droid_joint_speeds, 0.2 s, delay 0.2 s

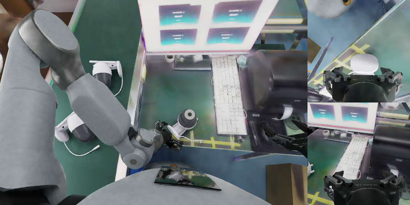R joints -122 74 71 135 19 -32 -37, 295 -350 181, 78 19 -60, 24 -97 2, 102. L joints 160 70 -60 -131 79 19 55, 260 8 54, 38 -39 -84, 72 70 0, 102. Camera 90 18 772, 40 13 -91, 10 -99 -10

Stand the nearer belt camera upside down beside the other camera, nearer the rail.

[0.00, 0.00, 0.00, 0.00, 0.00, 0.00, 0.00, 0.00, -0.33, -0.58, -0.16, -0.07, -0.93, -0.05, -0.85, 0.00]
